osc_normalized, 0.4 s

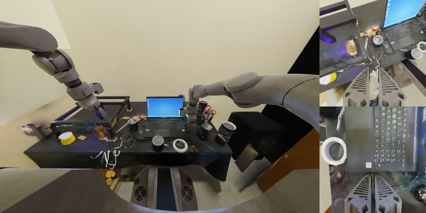R 358 -217 33, -5 0 -100, 100 -1 -5, 10. L 218 376 262, 24 -9 -97, -38 -93 0, 33. Base. Camera -236 26 613, 86 0 -51, 0 -100 -1

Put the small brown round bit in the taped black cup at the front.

[-0.015, 0.011, 0.124, 0.000, 0.010, -0.001, 0.89, 0.000, 0.000, 0.000, 0.000, 0.000, 0.000, 0.44, 0.000, 0.000, 0.000]
